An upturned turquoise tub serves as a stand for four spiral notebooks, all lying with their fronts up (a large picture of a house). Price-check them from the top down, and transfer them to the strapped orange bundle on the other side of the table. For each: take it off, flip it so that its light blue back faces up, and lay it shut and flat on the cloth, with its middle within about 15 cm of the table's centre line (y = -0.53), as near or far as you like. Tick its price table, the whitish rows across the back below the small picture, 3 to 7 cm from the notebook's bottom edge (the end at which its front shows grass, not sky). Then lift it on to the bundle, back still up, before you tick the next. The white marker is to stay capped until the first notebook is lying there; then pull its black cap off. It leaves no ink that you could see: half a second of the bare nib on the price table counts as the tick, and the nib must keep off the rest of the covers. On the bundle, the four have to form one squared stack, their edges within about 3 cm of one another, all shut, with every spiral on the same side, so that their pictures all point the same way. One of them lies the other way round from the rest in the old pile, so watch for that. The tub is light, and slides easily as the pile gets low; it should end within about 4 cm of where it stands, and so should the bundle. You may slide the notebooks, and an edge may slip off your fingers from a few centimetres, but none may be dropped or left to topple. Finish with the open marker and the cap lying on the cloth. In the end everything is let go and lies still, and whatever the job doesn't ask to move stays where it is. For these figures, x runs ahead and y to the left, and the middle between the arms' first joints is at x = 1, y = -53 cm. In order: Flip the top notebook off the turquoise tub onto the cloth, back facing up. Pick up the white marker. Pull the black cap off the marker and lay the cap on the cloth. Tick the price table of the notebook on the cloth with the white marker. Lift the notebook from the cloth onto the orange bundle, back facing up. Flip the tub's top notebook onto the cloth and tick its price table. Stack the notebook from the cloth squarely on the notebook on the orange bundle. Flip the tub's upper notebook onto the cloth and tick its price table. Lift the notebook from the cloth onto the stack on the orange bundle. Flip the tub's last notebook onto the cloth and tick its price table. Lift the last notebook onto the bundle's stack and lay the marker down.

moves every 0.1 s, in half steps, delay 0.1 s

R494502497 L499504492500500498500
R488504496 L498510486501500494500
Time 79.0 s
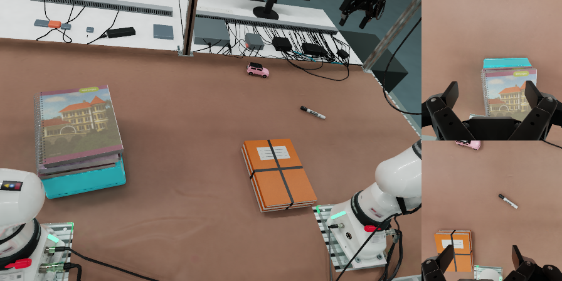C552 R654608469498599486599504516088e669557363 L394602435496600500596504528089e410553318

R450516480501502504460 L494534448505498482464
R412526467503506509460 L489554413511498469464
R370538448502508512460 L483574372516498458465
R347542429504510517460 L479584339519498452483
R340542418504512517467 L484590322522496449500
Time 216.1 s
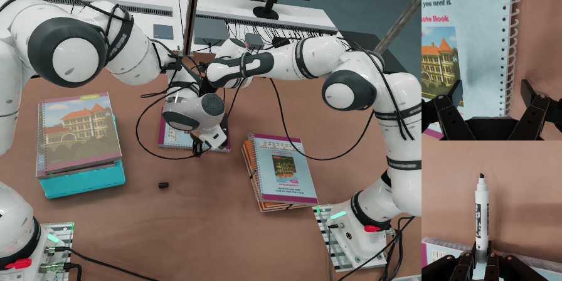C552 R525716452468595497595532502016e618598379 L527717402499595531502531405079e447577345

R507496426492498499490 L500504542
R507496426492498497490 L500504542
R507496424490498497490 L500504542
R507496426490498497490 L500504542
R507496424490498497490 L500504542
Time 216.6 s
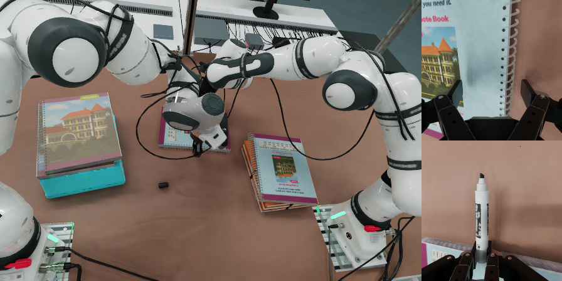C552 R525716452468595498595532502017e618597379 L527717402499595531502531405079e447577345

R507496424490498497490 L500504542
R507496426490498497490 L500504542
R507496426490498497490 L499502544
R507496426490498497490 L499500544500500498500
R507496426490498497490 L497488546501496496500
R507496426490498497490 L497476548501490496500
R507496426490498497490 L495462550501486494500
R507496426490498497490 L494446554503484494500
R507496424490498497490 L494434556505484491500
R507496424490498497490 L493422558508484489500
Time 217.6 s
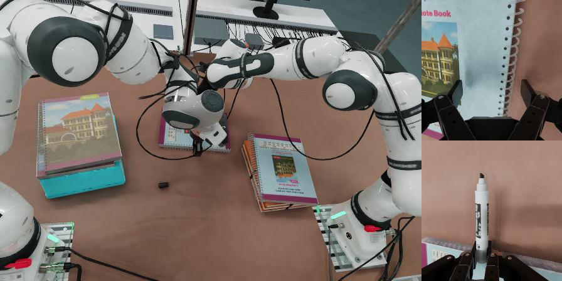C552 R525716453468595498595532502017e618597379 L526717402499596528508528404079e446577345

R507496424490498497490 L493420558508490475500
R506496422488496496490 L489424557508496461500
R506496418488496496490 L482434556509506453500
R506496418488496496490 L472444554510512449500
R506496418488496496490 L472450552517526468500
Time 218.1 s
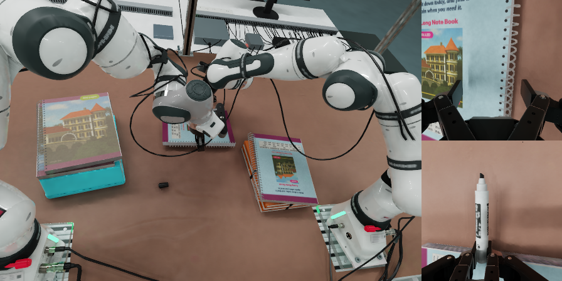C552 R525716453468595500595532502017e618597379 L531710403523594526514523404079e441574345

R506496418488496496490 L477452549524536485500
R506498418486496496490 L486450551529540506500
R506498416486496496490 L499446550534540519500
R506498418486496496490 L498446552531524537500
R506498418486496496490 L496448552529508551500
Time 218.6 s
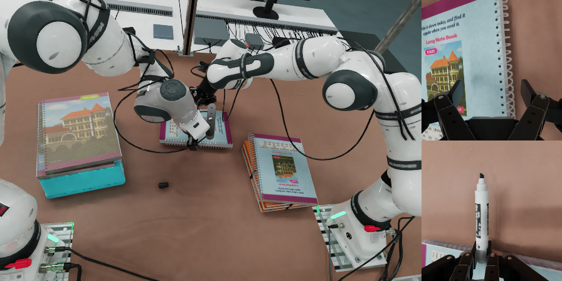C552 R525716453468595500595532502016e618597379 L529709403531591527492531405079e439573345

R506498418486496496490 L496448554526490554500
R506498418486496496490 L498444554523478548500
R506498418486496496490 L492446553520464525500
R506498418486496496490 L486450553522450503500
R506498418488496496490 L480458550521454481494
